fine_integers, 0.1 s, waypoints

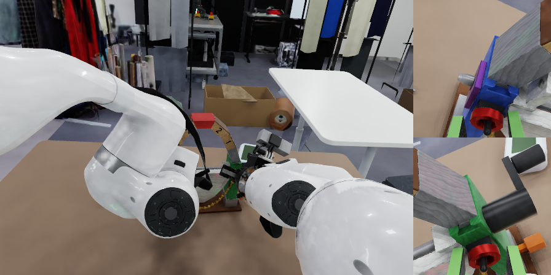R 497 -99 137, 86 11 -50, -9 -93 -36, 38. L 468 86 136, 85 11 -51, 34 -87 37, 38. Camera -115 16 593, 87 -3 -49, -1 -100 6
49678,-9853,13700,-24771,3735,-13859,3755,46836,8635,13583,25004,7411,14590,3795

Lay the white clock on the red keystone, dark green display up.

47813,-10349,15000,-24802,3743,-13808,3730,44914,8370,14978,25014,7408,14566,3760
